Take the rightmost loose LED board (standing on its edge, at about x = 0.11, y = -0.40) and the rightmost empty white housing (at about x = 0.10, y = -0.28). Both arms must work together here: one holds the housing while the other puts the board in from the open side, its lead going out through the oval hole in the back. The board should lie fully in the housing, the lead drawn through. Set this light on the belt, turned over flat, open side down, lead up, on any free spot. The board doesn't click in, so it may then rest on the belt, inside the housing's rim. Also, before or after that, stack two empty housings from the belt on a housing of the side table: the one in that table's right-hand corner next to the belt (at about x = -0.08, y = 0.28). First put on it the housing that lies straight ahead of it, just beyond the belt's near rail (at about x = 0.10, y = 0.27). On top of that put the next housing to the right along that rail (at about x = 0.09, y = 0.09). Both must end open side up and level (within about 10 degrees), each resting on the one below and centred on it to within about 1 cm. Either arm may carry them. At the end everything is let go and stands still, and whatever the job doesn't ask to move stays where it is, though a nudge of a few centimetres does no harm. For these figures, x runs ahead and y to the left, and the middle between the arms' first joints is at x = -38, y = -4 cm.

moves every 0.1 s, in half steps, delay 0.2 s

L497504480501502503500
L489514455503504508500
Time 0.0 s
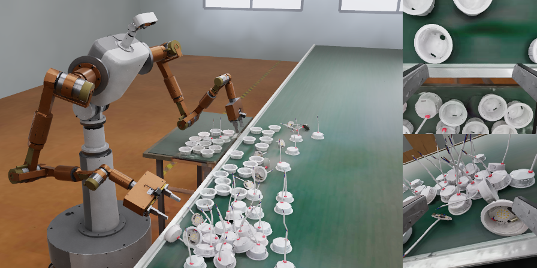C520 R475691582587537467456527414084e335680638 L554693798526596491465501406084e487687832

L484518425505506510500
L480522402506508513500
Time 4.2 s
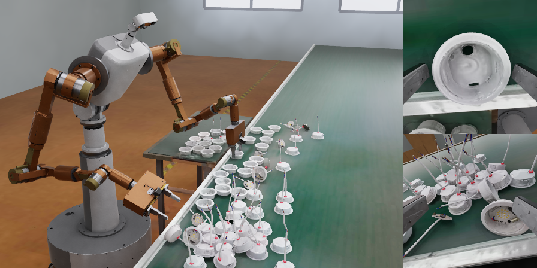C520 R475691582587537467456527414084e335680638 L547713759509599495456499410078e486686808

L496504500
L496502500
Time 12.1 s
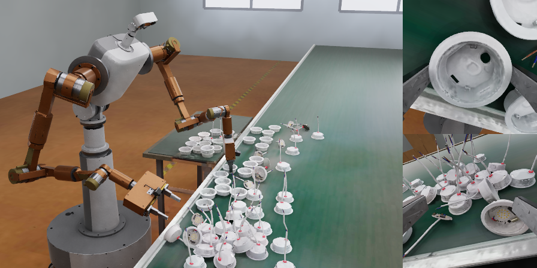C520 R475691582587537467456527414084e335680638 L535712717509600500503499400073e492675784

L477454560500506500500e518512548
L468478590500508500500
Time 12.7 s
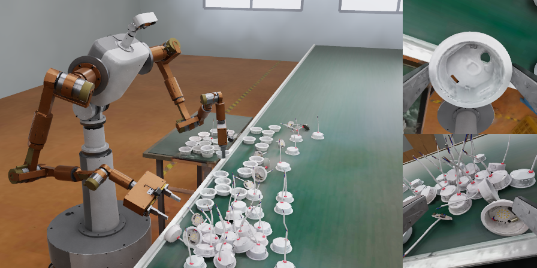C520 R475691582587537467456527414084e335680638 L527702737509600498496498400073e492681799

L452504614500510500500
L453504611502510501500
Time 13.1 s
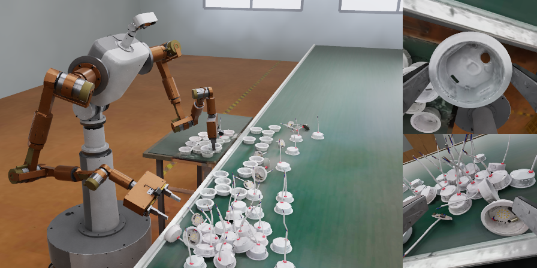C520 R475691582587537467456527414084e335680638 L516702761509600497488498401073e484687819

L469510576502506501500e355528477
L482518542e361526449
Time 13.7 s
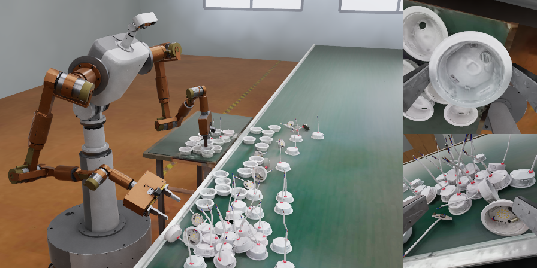C520 R475691582587537467456527414084e335680638 L509706780509600498482499402073e461692826

hold
L503508503
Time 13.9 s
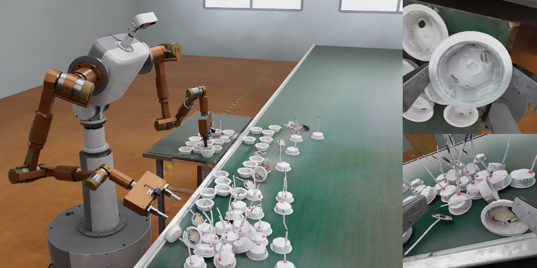C520 R475691582587537467456527414084e335680638 L509706780509600498482499402073e461692827

L504516506
L502514505
L501508503
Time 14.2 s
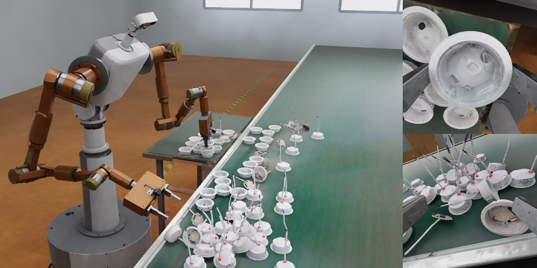C520 R475691582587537467456527414084e335680638 L509707780509600498483499402073e460692827

L499504502500500500514
L500502500500500500512
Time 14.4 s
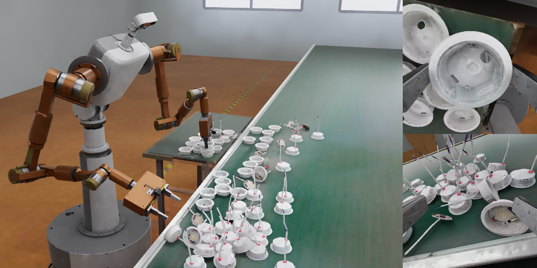C520 R475691582587537467456527414084e335680638 L509709781509600498483499402073e460692829

hold
hold
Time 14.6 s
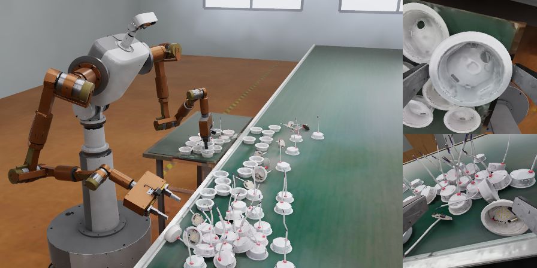C520 R475691582587537467456527414084e335680638 L509709781509600498483499402082e459692829

hold
hold
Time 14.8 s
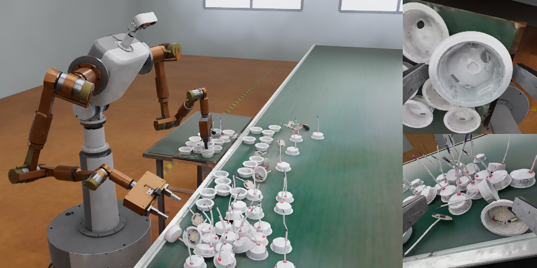C520 R475691582587537467456527414084e335680638 L509709781509600498483499402084e460692829

L500480500
L499462502
L501462498
L501468498
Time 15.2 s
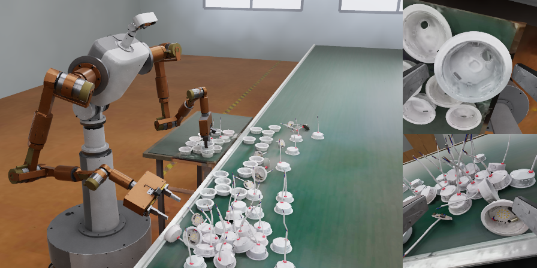C520 R475691582587537467456527414084e335680638 L509707782509600498483500402084e460692827

L498482495e454496414
L496496494e484498470
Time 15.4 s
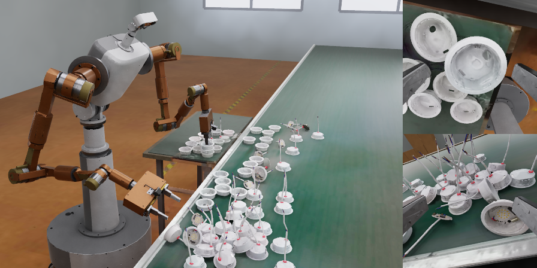C520 R475691582587537467456527414084e335680638 L510702782510600499482501402084e457691816

hold
hold
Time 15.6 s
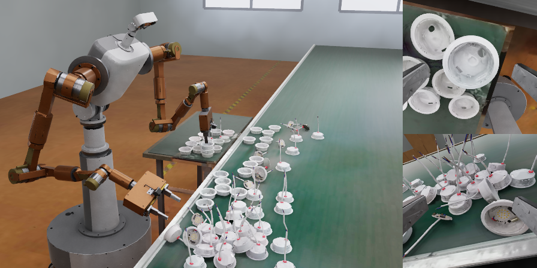C520 R475691582587537467456527414084e335680638 L509701781509600498482499402084e454691810

hold
R504502501502502505500 L500498472493508495500
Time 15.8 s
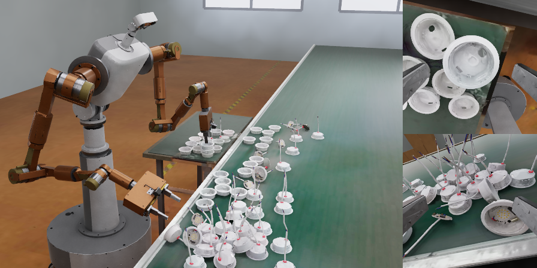C520 R475691582587537467456527414084e335680639 L509701781509600498483499402084e454691810

R507504505505502508500 L502496445488518493500
R514504509508504514500 L498494409481528488500e496500505
R517506511510506519500 L498492382475536482500e501502520
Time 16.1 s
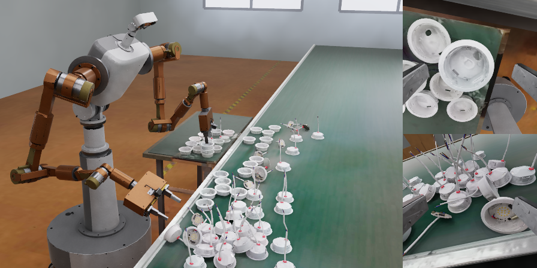C520 R475692583585541468455527415084e338681640 L510701778511599494478497402084e453691809

R521504512515506523495 L499492375475540482500
R523506513516508525495e602530496 L499492375475540482500
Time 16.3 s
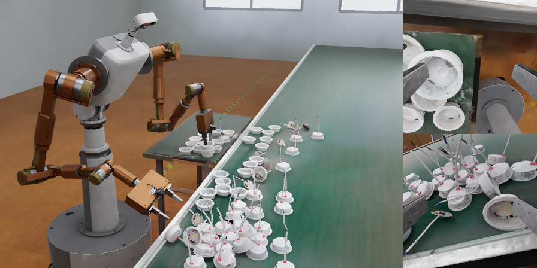C520 R477693584581549467451527417084e347684644 L510699762517597481463488408084e452691810

R527504514514508525500e605528482 L498490371473540481500e527502525
R527504514513506527500 L498490371472540483500e544502532
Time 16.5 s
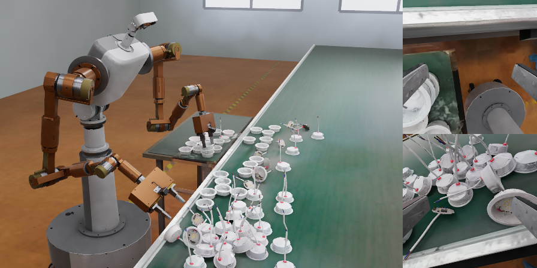C520 R478694585576557468447527420080e355687645 L510699752519594472451484414084e452691811

R525504514515508527494 L499492375473540481500
R527502514516508525494 L499490373473540481500
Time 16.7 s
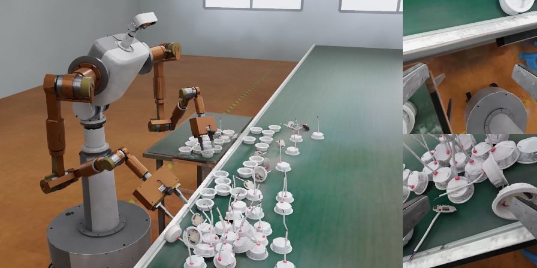C520 R481695587566568470440524424080e370690643 L509697734520588456434479428084e455691814

R527504514516506525500e606504464 L499490373475540482500e554496506
R527504514514508525500e599498459 L500490371473540481500e565494503
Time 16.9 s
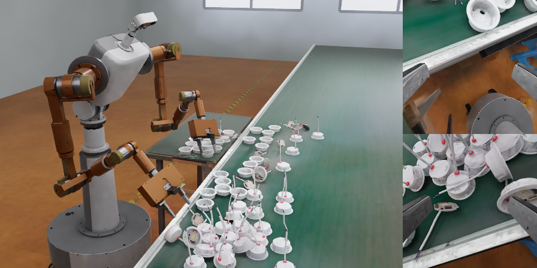C520 R483696588558577472435523427074e382691641 L509696720518581444422477441084e460691815

R525504512513508527495 L499490373473540481500
R525506514515506527495 L499490373473538481500
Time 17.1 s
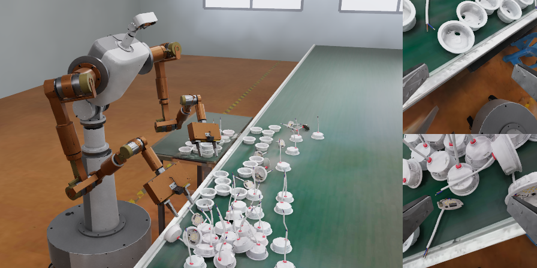C520 R485697590551582475432521430074e390691639 L509695709516575436415478453084e464691815

R527504514515508527500 L499488373473538481500
R525504514513508527500 L499488373474540484500e579476466
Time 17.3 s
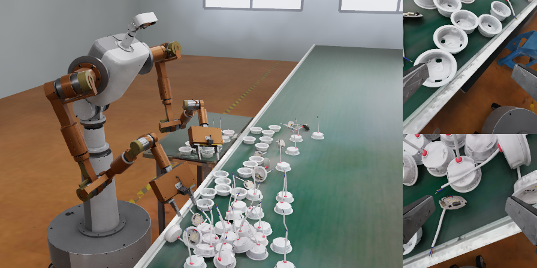C520 R487698591541588478428517433070e401689636 L508694695510567426407480469084e470690813

R524504516514506525495e575476471 L500488371472540483500e589470459
R524504516514506525495e570474469 L502486372473538481500
